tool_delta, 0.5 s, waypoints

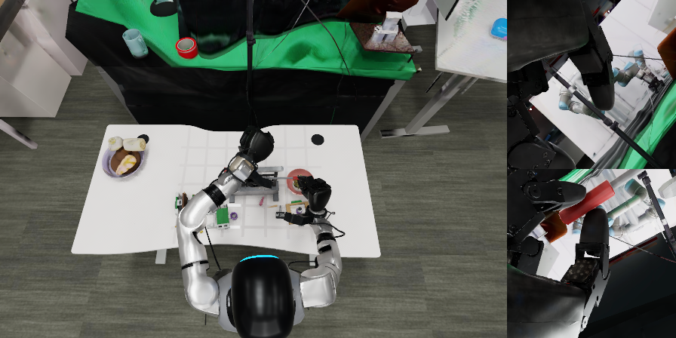R 154 896 377, -51 18 84, 9 -96 26, 12, tips -8 78 125, 2 99 124, -44 50 62. L -15 757 452, -30 65 70, -88 9 -46, 50, tips -16 -57 127, -17 -118 126, -52 -47 58. Camera 1077, -2 91 42, 100 2 0

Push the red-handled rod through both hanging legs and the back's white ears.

R500500500500500500488t500500500i500501500 L563526484446550491503t500500500i500500500
